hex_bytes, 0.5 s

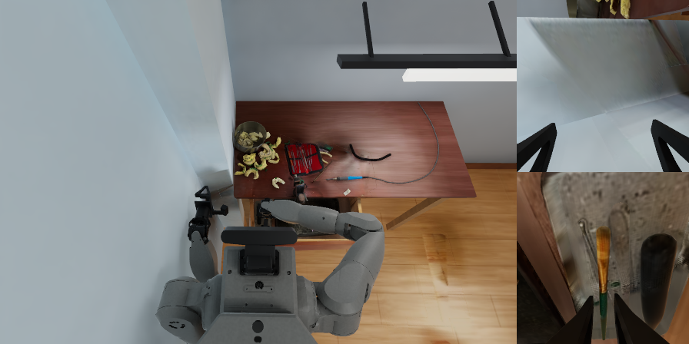R 23 1411 431, 2 99 14, -99 0 12, 20. L -251 1152 442, 3 39 92, -2 92 -39, 89. Camera 1278, -2 90 43, 100 2 0

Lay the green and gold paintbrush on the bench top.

80080086E800800800C93800800800800800800028
